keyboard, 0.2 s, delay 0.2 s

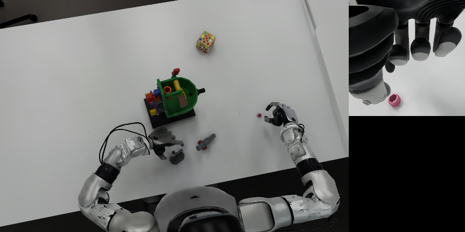R 346 818 211, -47 86 17, -36 -1 -93, 23, tips -8 -81 132, -9 -117 132, 2 -77 89, 16 -82 84, 33 -86 75. L -11 814 73, 29 87 -40, 80 1 60, 66, tips -11 59 137, -12 139 132, 3 80 84, 18 83 80, 32 84 73. Camera 864, 0 97 24, 100 0 0

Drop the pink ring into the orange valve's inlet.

R> a5 f14 w2 q1 z4 L> z5
